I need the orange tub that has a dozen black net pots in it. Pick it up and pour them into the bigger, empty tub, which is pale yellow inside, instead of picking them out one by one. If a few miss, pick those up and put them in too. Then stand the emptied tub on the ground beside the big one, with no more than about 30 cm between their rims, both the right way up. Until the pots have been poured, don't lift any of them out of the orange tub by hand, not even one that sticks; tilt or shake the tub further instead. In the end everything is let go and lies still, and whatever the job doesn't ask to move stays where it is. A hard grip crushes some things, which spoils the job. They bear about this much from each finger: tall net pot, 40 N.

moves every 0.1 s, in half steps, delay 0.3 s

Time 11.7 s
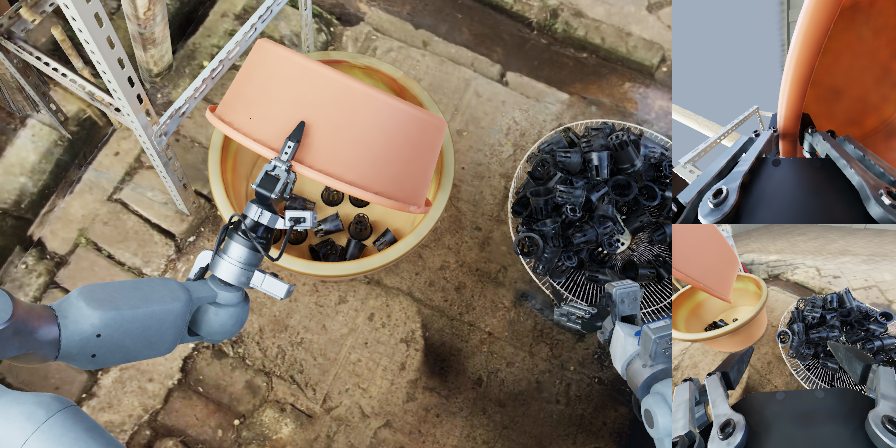C571 R602765317483559578598500522102e627719168 L489708361544472585513596525016e390673268

L497440505454490521490
L493448507454488521490
L485460506456488520490
L477470507456486520490
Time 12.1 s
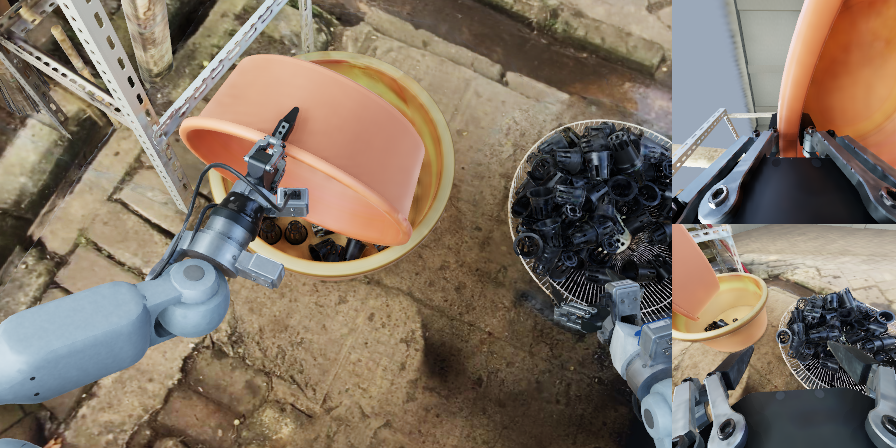C571 R602765317483559578598500522102e627719168 L486702362541509591497600492016e382662253

L456486506454480517490
L447490499454478515490
L431504482453476513490
L419510469455474512490
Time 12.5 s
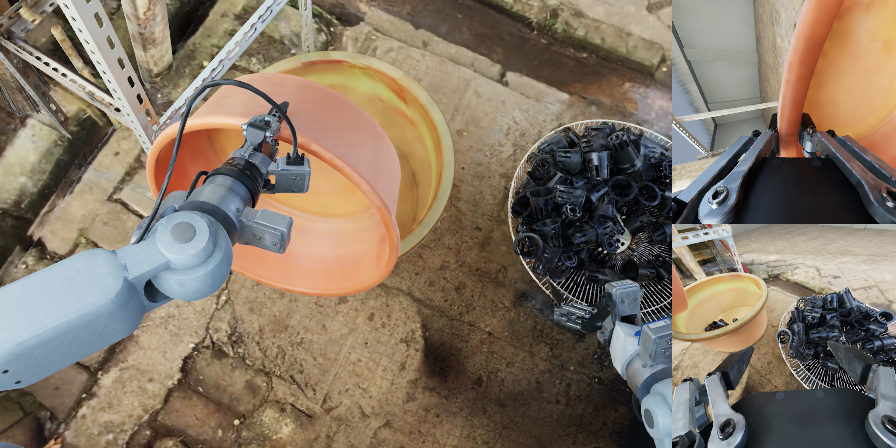C571 R602765317483559578598500522102e627719168 L482700361528547583486588455016e385650251

L410528452457474508490e523428466
L403536443460474506490
L400550435462474503490
L405560431464474501490e502474459
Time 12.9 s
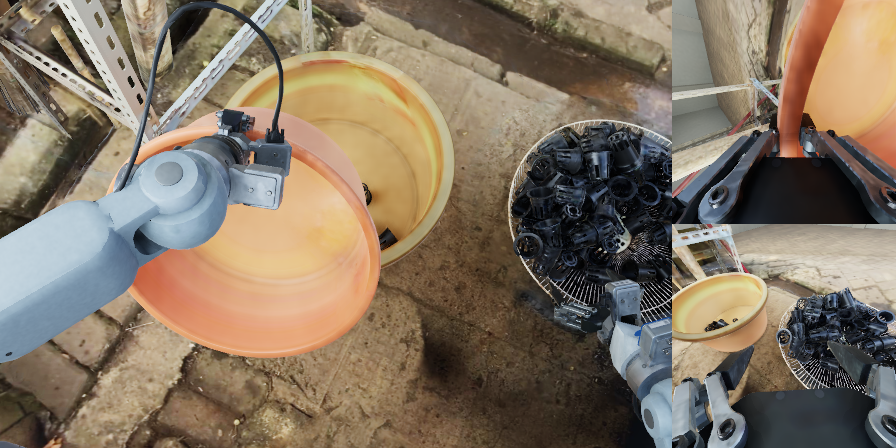C571 R602765317483559578598500522102e627719168 L467704353509578562490563423016e390636250

L407574430468474501490e501480465
L408582434470476500490
L416598437467476497490
L421606443469474496490e494508501
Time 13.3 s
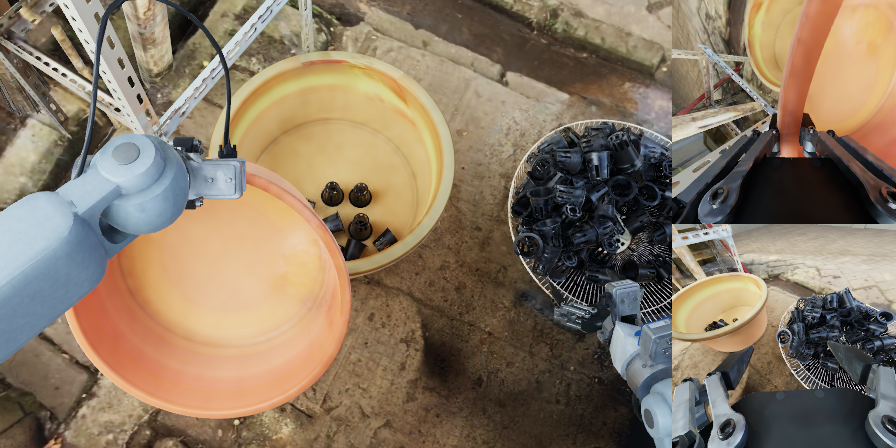C571 R602765317483559578598500522102e627719168 L450714342500590544502544410015e391631243

L426614450471474496490e500506512
L428620452471476496490
L433626457473476494490
L438628458473476492490
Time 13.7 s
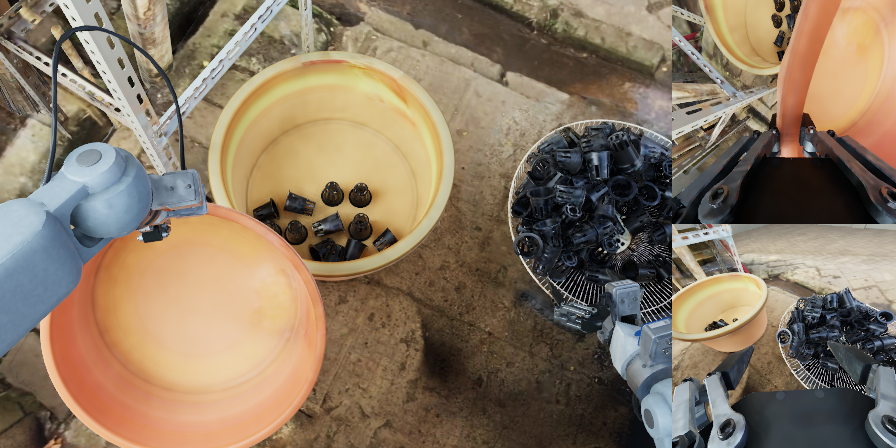C571 R602765317483559578598500522102e627719168 L434733331496597525518525405015e389633241

L442630462473478492490e510522553
L445632465475478492490e515520564
L443634470475478493490
L447638471477476491490
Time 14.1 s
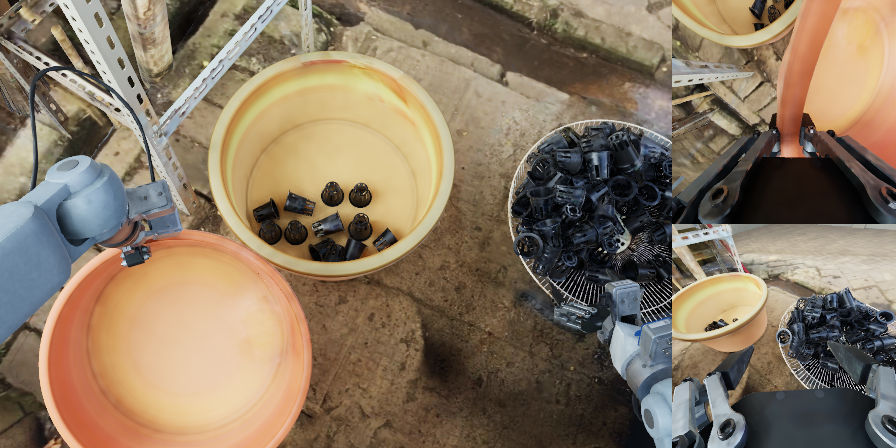C571 R602765317483559578598500522102e627719168 L421760323500600506535505407015e388640249

L456636476479478491490
L458636476478478489490e521576578
L462638477478480489490
L463640479480480491490
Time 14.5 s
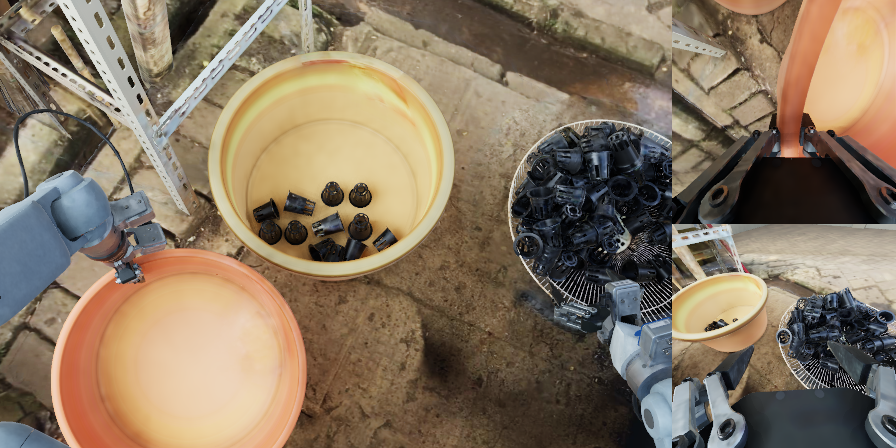C571 R602765317483559578598500522102e627719168 L412787319506599492548490413015e391650263

L469636480483482492490
L471630480483486492490
L480608485487490494490e529612530
L482590486492492497490e522600513
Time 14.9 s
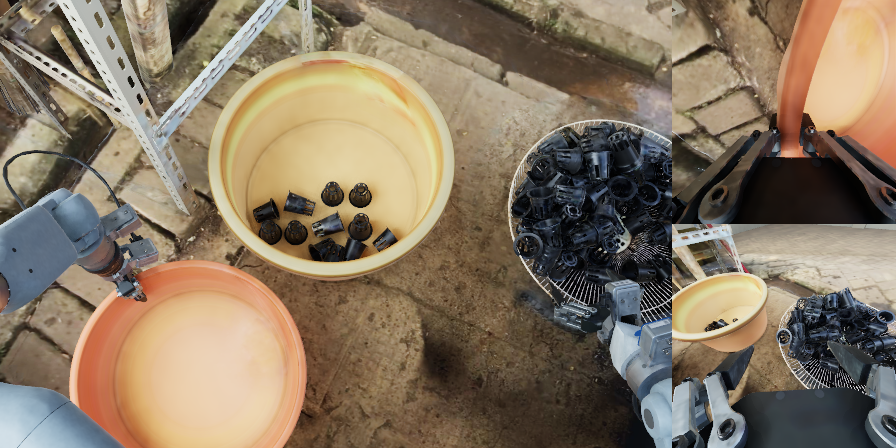C571 R602765317483559578598500522102e627719168 L406814316516597481558475422015e396668276

L491562491493492497490
L499544492493496497490
L499530494496498499514
L501526492498500498511
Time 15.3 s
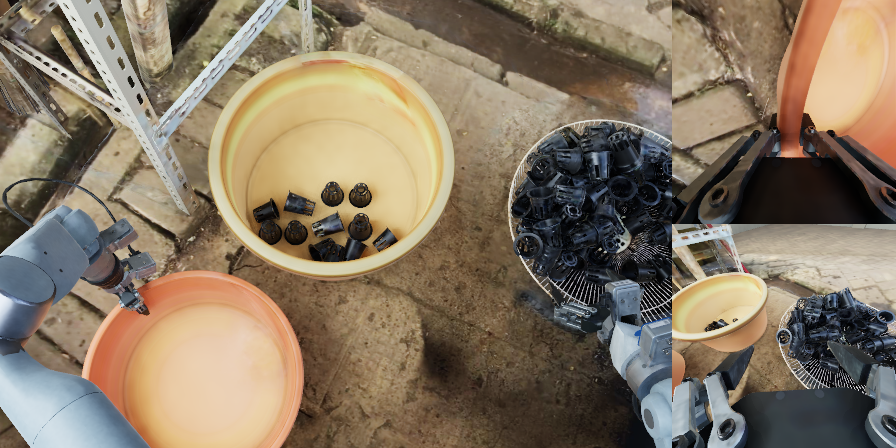C571 R602765317483559578598500522102e627719168 L403831315520595477561470427015e401685282

L505514493498500498534
L503506493498500498527
L503500493498498498519
L503502492498500500505
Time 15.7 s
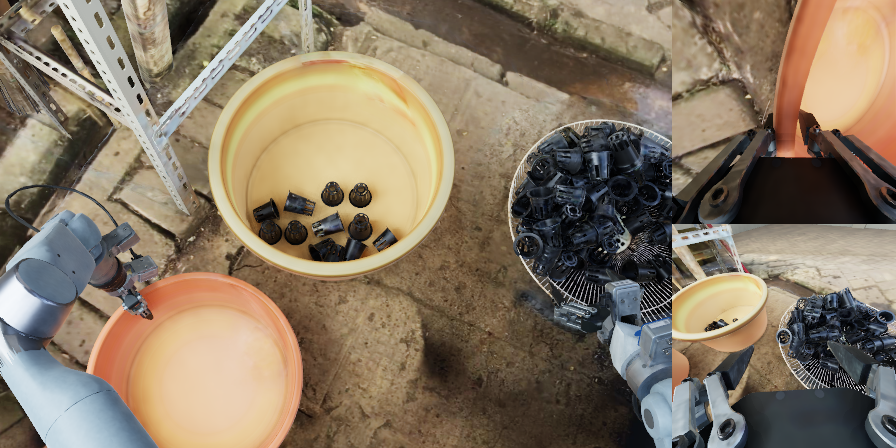C571 R602765317483559578598500522102e627719168 L402837315521595476562468428028e404692283

L503502492
L503500492
L501500492
L497482496498500498506
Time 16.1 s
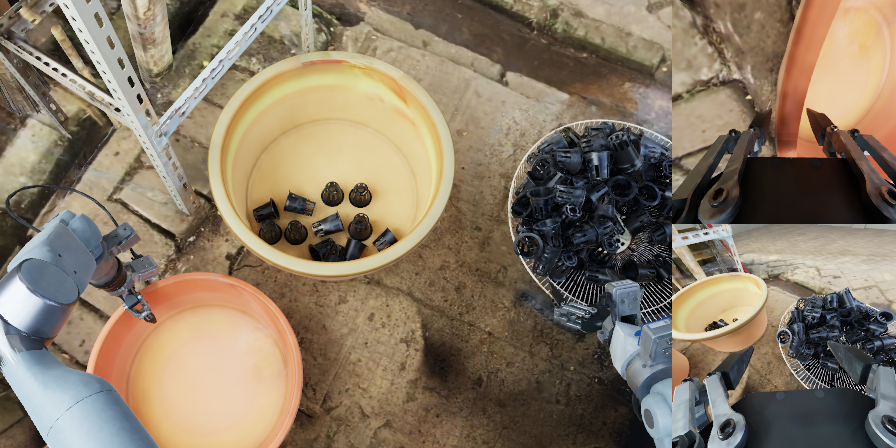C571 R602765317483559578598500522102e627719168 L403837315521595476562468428050e404692283

L494462503498500498506
L484430516500498500519
L480410519500498500516
L483402523500500500532e464438471
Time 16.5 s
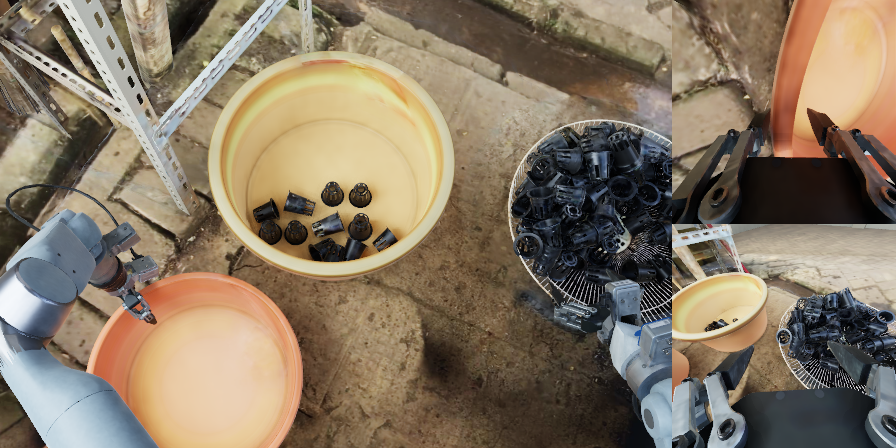C571 R602765317483559578598500522102e627719168 L403835315522595475561467428053e403690283

L487404520500500500524e465446467
L497418521501498496526
L498430516502500498514
L495452505500500500508
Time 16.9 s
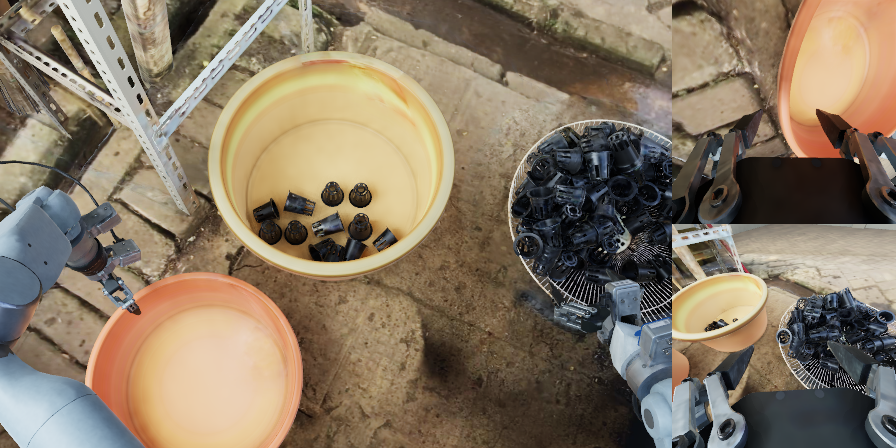C571 R602765317483559578598500522102e627719168 L398818318520595475562468428081e398679280

L498466502
L499486496
L499496496
L499502494
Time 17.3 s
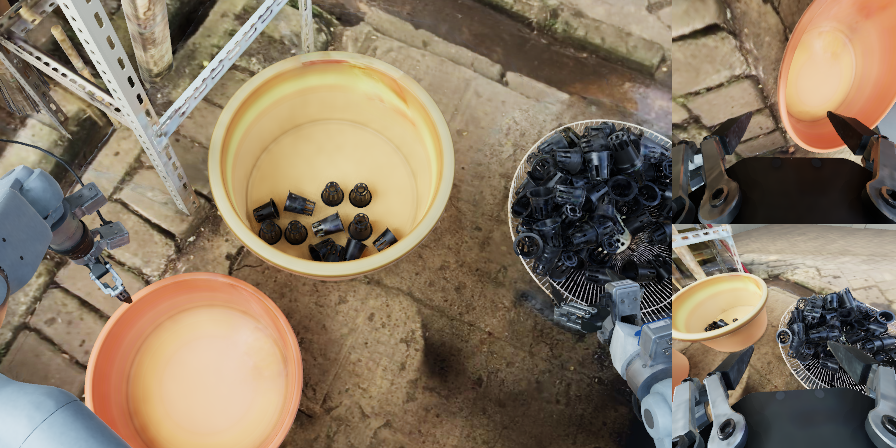C571 R602765317483559578598500522102e627719168 L397804321521595476562468428101e395672276

L499500496
L499500496
L499500496
L499500496
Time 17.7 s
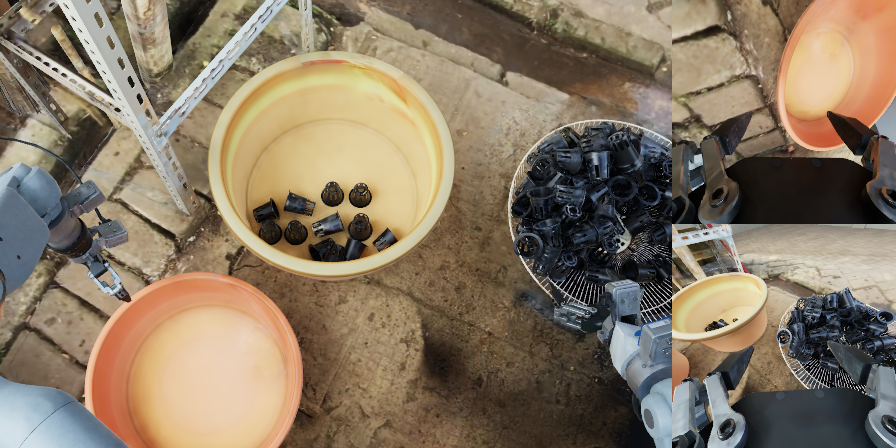C571 R602765317483559578598500522102e627719168 L397804322521595476562468428101e394671275

L499502496
hold
hold
hold
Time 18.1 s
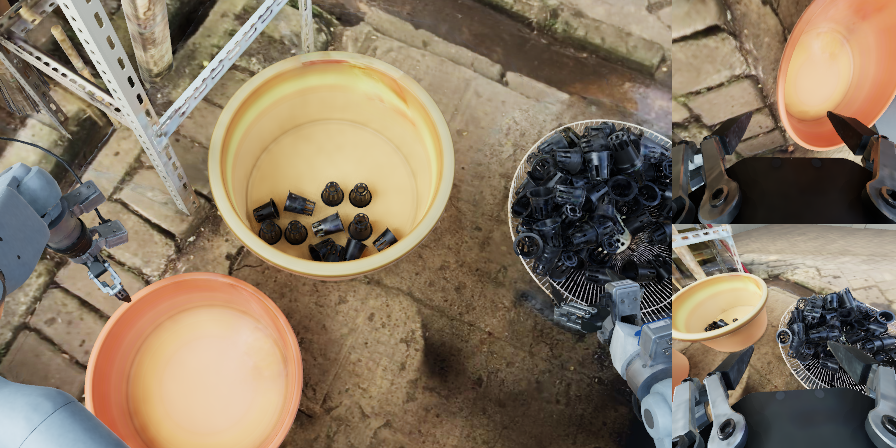C571 R602765317483559578598500522102e627719168 L397804321521595476562468428101e394671275

hold
hold
hold
hold
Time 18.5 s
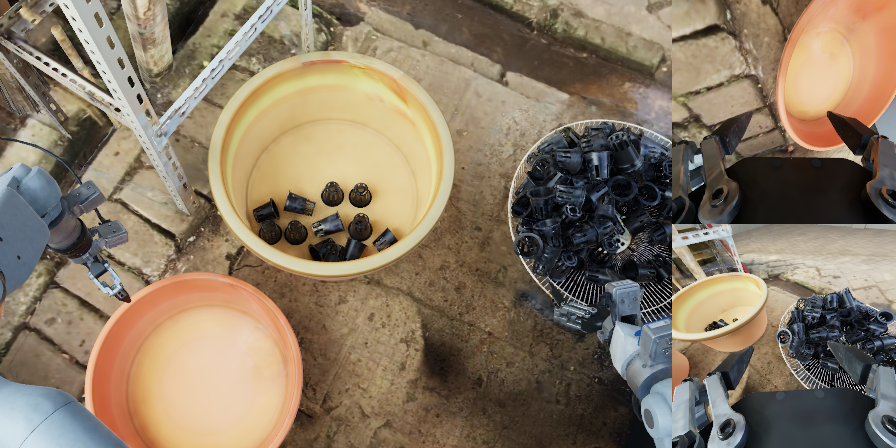C571 R602765317483559578598500522102e627719168 L397804321521595476562468428101e394671275

hold
hold
hold
hold
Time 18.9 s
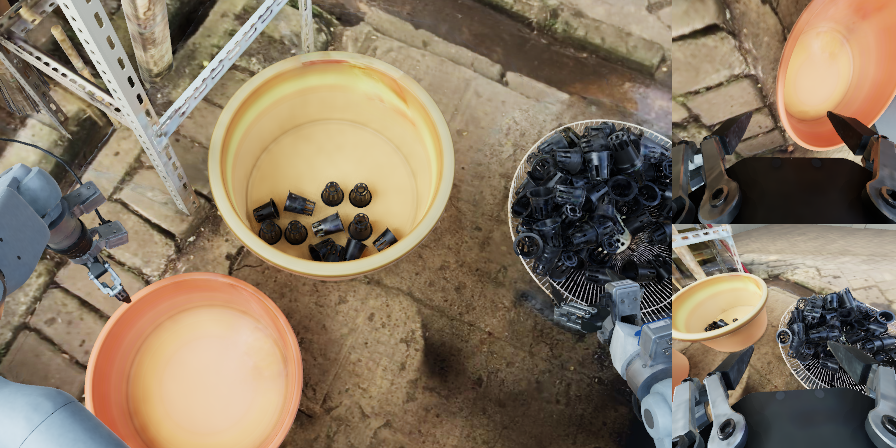C571 R602765317483559578598500522102e627719168 L397804321521595476562468428101e394671275

done
